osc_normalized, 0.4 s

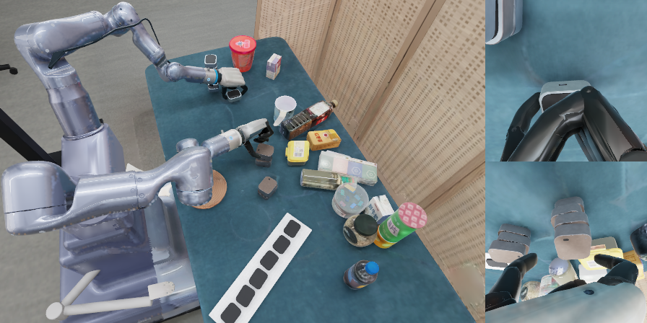R 497 7 101, 37 -33 -87, 67 75 0, 69, tips 7 84 131, -2 141 145, -13 80 91, -31 83 85, -46 81 73. L 496 341 27, 0 -14 -99, 100 0 0, 58, tips 14 89 124, 31 137 139, 33 73 86, 42 80 64, 58 79 56. Camera 252 -503 907, 17 50 -85, 95 -32 0

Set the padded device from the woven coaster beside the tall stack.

[0.022, 0.046, -0.018, 0.000, 0.000, 0.000, -0.31, 0.000, 0.000, 0.000, 0.000, 0.000, 0.000, 0.000, 0.000, 0.000, 0.000, 0.000, 0.000, 0.000, 0.000, 0.000, 0.002, -0.001, -0.069, 0.000, 0.000, 0.000, 0.50, 0.000, 0.000, 0.000, 0.000, 0.000, 0.000, 0.000, 0.000, 0.000, 0.000, 0.000, 0.000, 0.000, 0.000, 0.000]
